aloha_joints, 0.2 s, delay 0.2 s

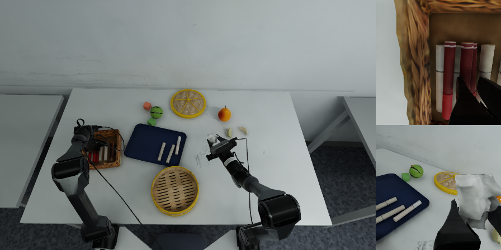R joints 14 87 -28 -15 -43 0, 377 -156 182, 87 43 -23, 47 -87 16, 43. L joints 17 115 -77 8 48 3, 387 435 37, 10 14 -98, 15 -98 -13, 23. Camera -103 -31 1045, 54 -1 -84, 1 -100 2
[0.295, 2.014, -1.353, 0.132, 0.841, 0.060, 0.23, 0.244, 1.522, -0.495, -0.268, -0.749, -0.003, 0.43]

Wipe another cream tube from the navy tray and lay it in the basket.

[0.285, 1.963, -1.379, 0.127, 0.920, 0.061, 0.23, 0.244, 1.522, -0.495, -0.268, -0.749, -0.003, 0.38]
